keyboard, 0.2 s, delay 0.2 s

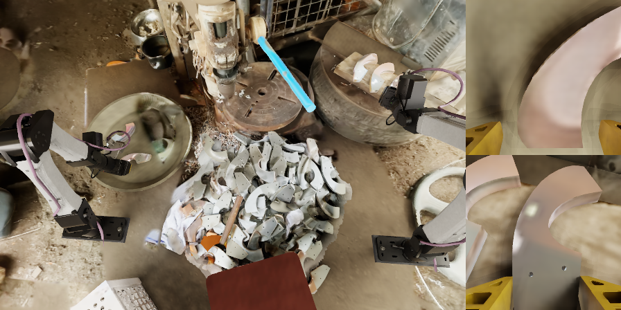R 533 772 549, 35 57 75, 91 -1 -41, 40. L -519 1001 386, 4 97 24, 97 2 -24, 62. Camera 1021, -4 92 39, 100 4 0

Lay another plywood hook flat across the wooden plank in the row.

R> a1 f2 w1 x40 L> x1
